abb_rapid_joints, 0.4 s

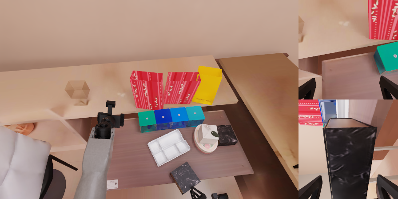R joints 12 -4 -4 30 -58 -13 69, 259 -180 31, 85 50 -15, -13 -8 -99, 76. L joints -6 8 0 -101 0 44 1, 585 277 366, 76 6 -64, -3 -99 -12, 89. Torso joints -56. Base. Camera 162 57 1077, 60 2 -80, 1 -100 -2
T_ROB_R: MoveAbsJ [12.4,-3.6,-4.2,30.1,-58.2,-13.2,69.1], vmax, fine, tool0;
T_ROB_R: g_MoveTo 75.7;
T_ROB_L: MoveAbsJ [-6.4,8.0,0.1,-100.6,-0.2,44.4,1.4], vmax, fine, tool0;
T_ROB_L: g_MoveTo 88.9;
Set_torso [-56.2];
Set_base [0.0,0.0,0.0];

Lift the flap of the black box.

T_ROB_R: MoveAbsJ [11.4,-3.3,-4.2,29.5,-58.2,-13.2,68.8], vmax, fine, tool0;
T_ROB_R: g_MoveTo 75.3;
